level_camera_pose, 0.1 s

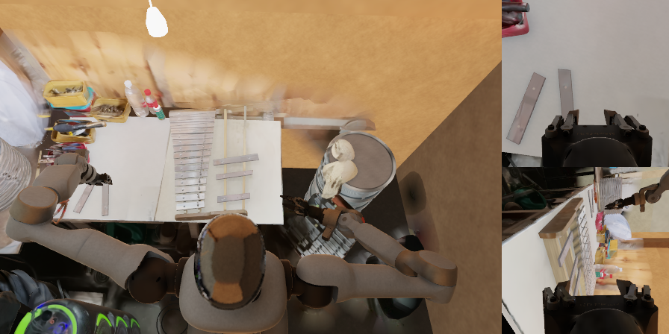R 162 1205 481, -86 25 45, -23 -97 10, 74. L -636 1264 581, 0 98 21, 99 -2 11, 42. Camera 1385, 2 88 47, 100 -2 0
R541801370414525545477403510074 L341816395500598521599498511042

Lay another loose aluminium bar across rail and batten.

R540801370414525545477403510075 L329824392495598521598500521042
